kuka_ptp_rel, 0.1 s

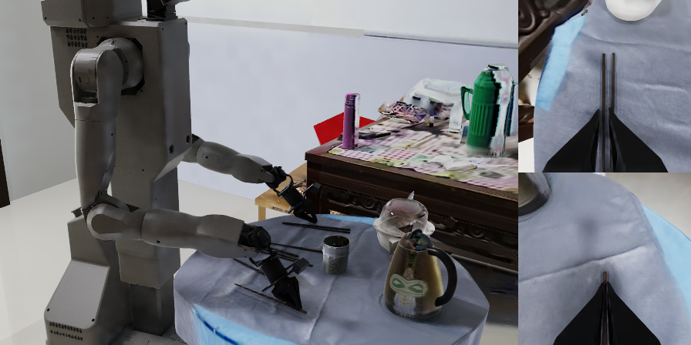R joints -2 -13 11 87 -36 -37 -33, 616 -275 29, 66 -20 -73, -28 -96 0, 5. L joints -14 22 -8 -101 33 37 -20, 512 292 28, 70 6 -72, 8 -100 0, 13. Camera 999 -1660 941, -32 88 -34, 94 34 0

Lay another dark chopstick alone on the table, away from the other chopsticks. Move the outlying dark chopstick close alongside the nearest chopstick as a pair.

R: PTP_REL {A1 -0.15, A2 -0.06, A3 0.11, A4 -0.78, A5 0.14, A6 0.61, A7 0.42}
R: GRIP(0.0)
L: PTP_REL {A1 0.21, A2 0.24, A3 -1.23, A4 -0.98, A5 0.21, A6 0.31, A7 -1.39}
L: GRIP(13.8)
